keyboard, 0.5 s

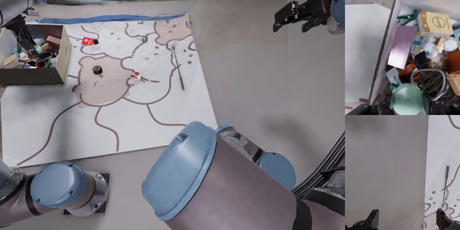R 362 320 500, -4 88 47, -100 -2 -5, 88. L -601 561 666, 0 100 0, -42 0 91, 50. Camera 741, 3 86 51, 100 -4 0

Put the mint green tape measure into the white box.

L> a50 f54 w21 e1 x40
